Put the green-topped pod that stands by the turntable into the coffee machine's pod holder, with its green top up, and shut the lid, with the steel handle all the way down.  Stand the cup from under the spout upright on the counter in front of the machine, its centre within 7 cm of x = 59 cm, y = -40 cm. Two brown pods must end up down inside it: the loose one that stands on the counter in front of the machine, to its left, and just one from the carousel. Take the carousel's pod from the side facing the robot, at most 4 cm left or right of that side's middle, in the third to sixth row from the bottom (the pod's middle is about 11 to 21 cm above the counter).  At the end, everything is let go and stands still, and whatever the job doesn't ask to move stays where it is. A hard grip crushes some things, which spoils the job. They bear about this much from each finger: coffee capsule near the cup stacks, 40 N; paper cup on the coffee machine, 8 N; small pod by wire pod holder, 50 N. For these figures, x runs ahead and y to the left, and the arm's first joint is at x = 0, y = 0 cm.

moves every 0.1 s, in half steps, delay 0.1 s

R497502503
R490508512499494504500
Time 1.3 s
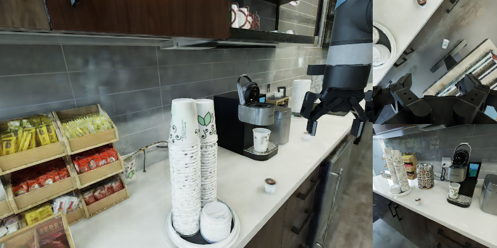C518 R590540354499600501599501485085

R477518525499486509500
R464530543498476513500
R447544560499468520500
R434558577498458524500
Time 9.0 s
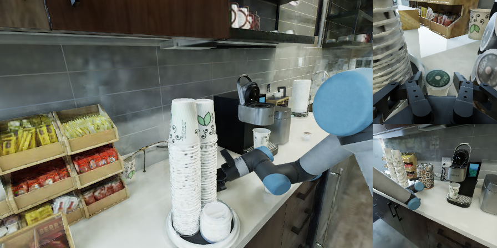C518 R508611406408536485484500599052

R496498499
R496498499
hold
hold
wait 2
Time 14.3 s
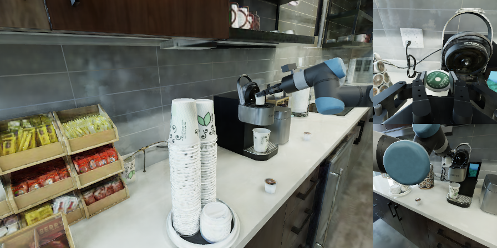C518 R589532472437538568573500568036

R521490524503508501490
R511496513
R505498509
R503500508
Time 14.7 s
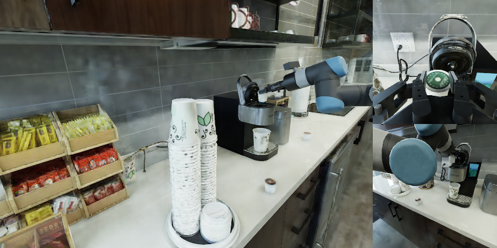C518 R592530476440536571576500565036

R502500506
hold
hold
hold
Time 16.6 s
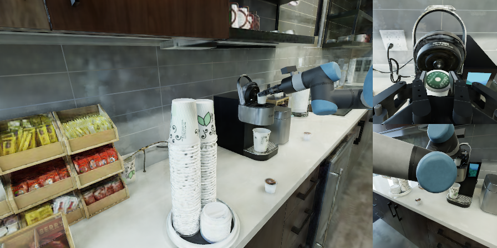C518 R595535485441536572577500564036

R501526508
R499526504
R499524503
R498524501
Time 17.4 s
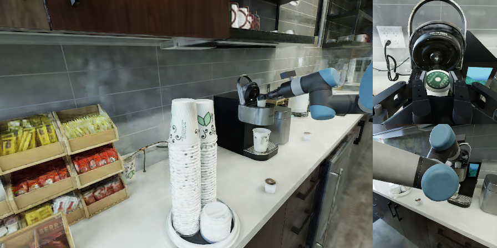C518 R596540487441536572577499564036

R497518499
R497516499
R499516498
R499514498
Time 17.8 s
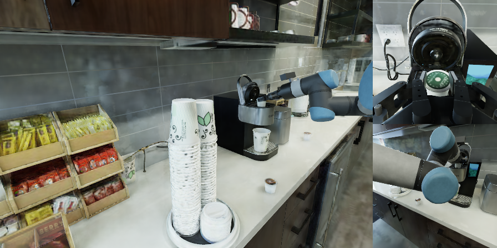C518 R596542487441536572577499564036

R499514498
R497514499
R497514499
R497514499
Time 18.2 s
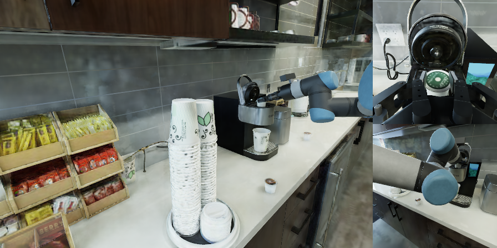C518 R596543487441536572577499564036

R499514498
R499514498
R499514498
R497514499
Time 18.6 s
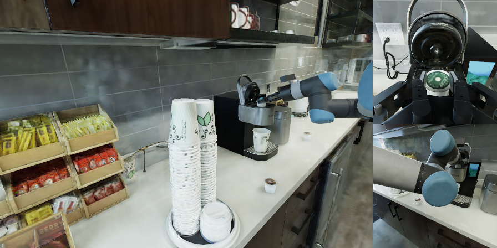C518 R596544487441536572577499564036

R497512499
R497510499
R499508498
R499508498
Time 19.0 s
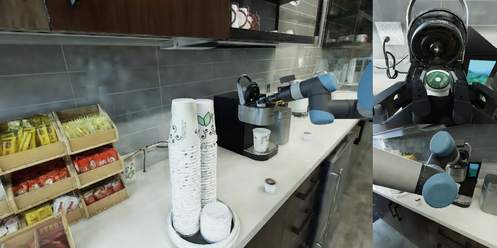C518 R596545487441536572577499564036

R499506498
R497504499
hold
hold
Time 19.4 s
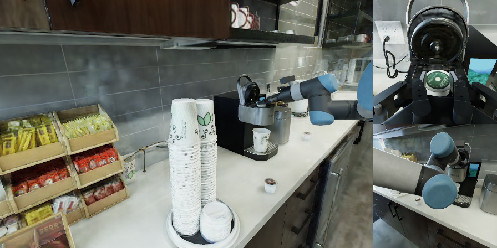C518 R595546487441536572577500564036

hold
hold
R500498500500500500519
R500498500500500500519
R500496500500500500519
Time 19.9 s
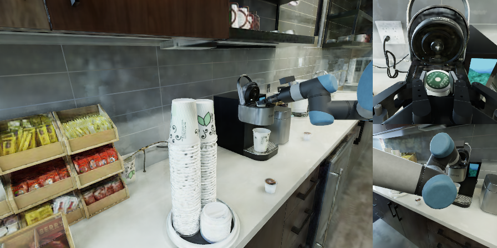C518 R595546487441536572577500564036

R500496500500500500519
R500484500500500500514
R500470500
R502470499
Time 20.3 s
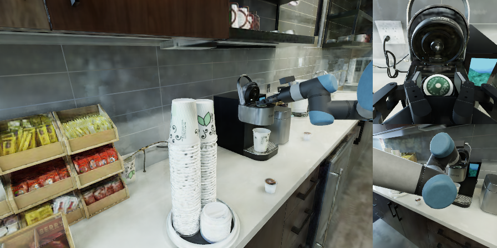C518 R595546487441536572577500564055

R502474499
R502480499
R499484498
R499488498
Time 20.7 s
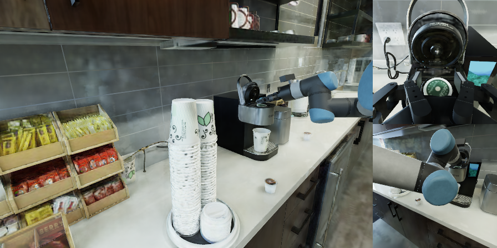C518 R595544487441537572577500564054

R501488497
R501490497
R502492499
R500496500
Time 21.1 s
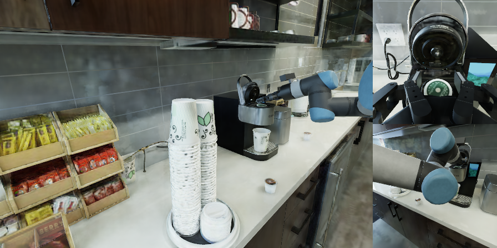C518 R595542487441536572577500564054

hold
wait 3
R494496500497502499500
R477480496495508498500
R451454488492518496500
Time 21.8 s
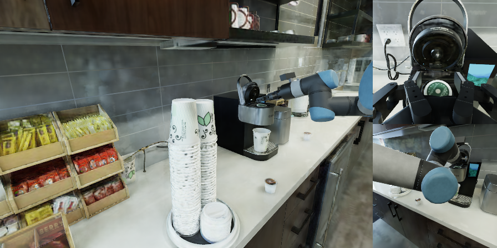C518 R595542487441536572577500563054

R427424475490530495500
R409396461489540493500
R404376446492548495500
R408366433494550496500
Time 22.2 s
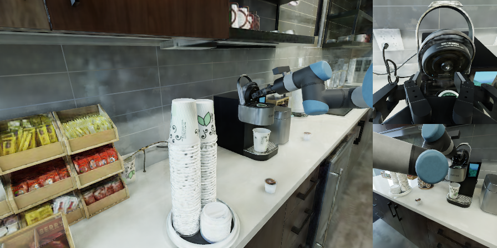C518 R586532484452541577585500553054

R421372429497546499500
R441396438500536500500
R462430454500524500500
R479458471500514500500
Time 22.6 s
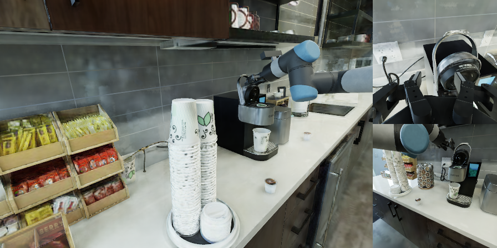C518 R578519477465542584592500538054

R488478483500508500500
R493490492
R496496495
R497498497
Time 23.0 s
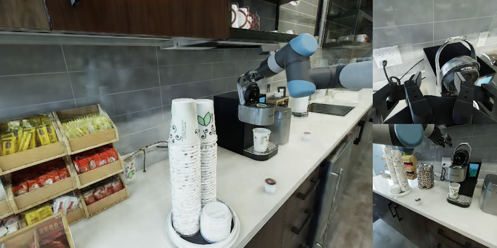C518 R576515474469542585594500534054

hold
hold
hold
R493500511500508500460
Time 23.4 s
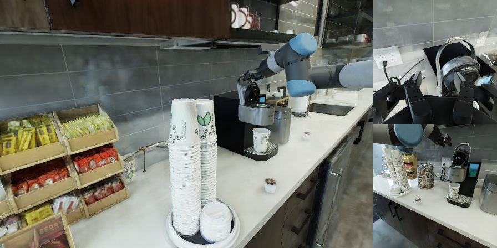C518 R576515474470542585594500533054

R489500521500516500460
R484500531500524500460
R480502539500530500490
R480502544500532500460
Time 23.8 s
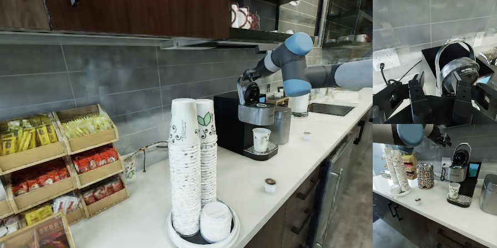C518 R575514476474542587596500528038

R478504544500534500469
R477504547498534501484
R477504547498534501485
R477506547498534501491
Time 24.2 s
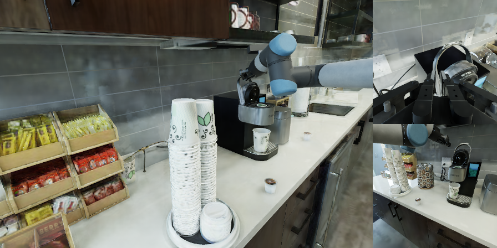C518 R572514480487542590599500515005

R476506545500534500500
R476506545500534500500
R476506545500532500500
R476506545499530498500
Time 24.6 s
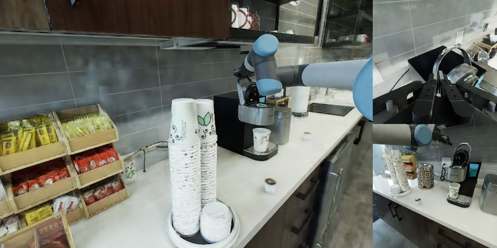C518 R569513485500542591600500500001

R475508547497526499499
R475508547497524499499
R477510542498518501499
R477510542500514500499
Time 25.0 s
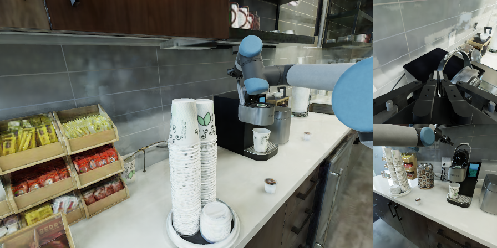C518 R566513491511542590599500487001

R477512542500510500499
R478512544500508500499
R481512537497506499499
R481512537
